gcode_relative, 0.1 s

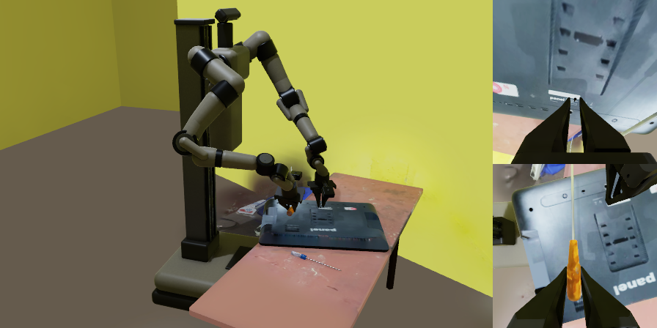R 347 -160 95, 2 45 -89, 100 -5 0, 21. L 435 -22 62, 1 -1 -100, -91 -42 -1, 15. Base. Camera 672 -1719 851, -29 89 -34, 95 31 0

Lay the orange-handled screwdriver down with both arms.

T1 G91 G1 X0.0 Y0.0 Z0.0 A0.0 B0.0 C0.0 S0.0
T2 G91 G1 X-0.6 Y-2.4 Z2.9 A-0.6 B-0.1 C-0.3 S15.8
